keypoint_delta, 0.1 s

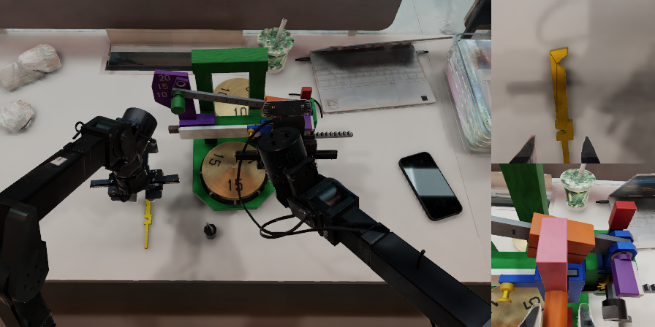R 71 639 408, -3 50 86, 100 0 3, 24. L -209 802 352, 0 100 1, 100 0 6, 27. Camera 862, 1 88 48, 100 -1 0

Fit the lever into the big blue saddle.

R500500500504500500495500500 L501528502503501501494500500
